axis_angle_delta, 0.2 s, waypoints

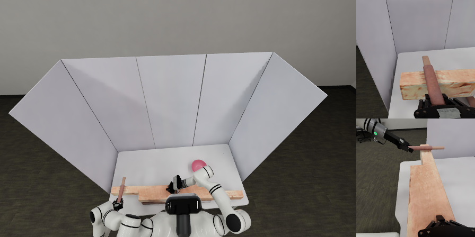R 281 94 157, 1 72 -70, 100 -2 0, 0. L 220 461 158, 83 -2 -56, -3 -100 -1, 30. Camera -77 34 1421, 66 -4 -75, -5 -100 1

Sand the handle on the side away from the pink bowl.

right position: 0.0 -0.3 -0.3; rotation: -1.00 -0.07 -0.07 0.7
left position: 0.2 -1.6 0.2; rotation: -1.00 -0.04 0.04 0.5; gripper: 0.0
